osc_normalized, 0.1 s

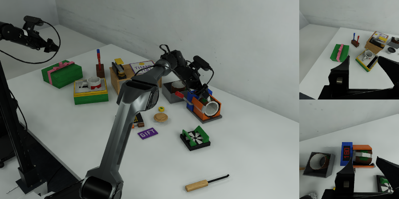R 587 -184 125, 60 -20 -77, -33 -94 -1, 69. L 250 360 261, 79 21 -57, 24 -97 -1, 82. Camera -274 -748 738, 60 59 -54, 70 -71 -1

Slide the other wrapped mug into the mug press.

[-0.001, 0.000, 0.002, 0.000, 0.000, 0.000, -0.40, 0.000, 0.000, 0.000, 0.000, 0.000, 0.000, -0.65]
